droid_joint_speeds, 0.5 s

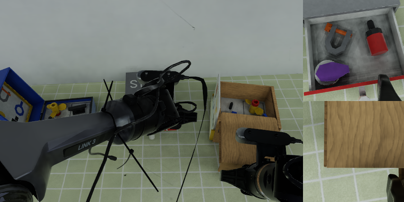R joints 47 89 -39 -39 35 87, 256 -150 68, 43 -7 -90, -18 -98 -1, 14. L joints -43 113 -78 38 34 -63, 407 25 100, 58 -7 -81, -12 -99 0, 30. Camera 24 42 581, 67 2 -74, -1 -100 -4

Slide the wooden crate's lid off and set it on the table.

[0.07, -0.02, 0.02, 0.01, 0.04, 0.05, 0.92, 0.00, 0.00, 0.00, 0.00, 0.00, 0.00, 0.70]
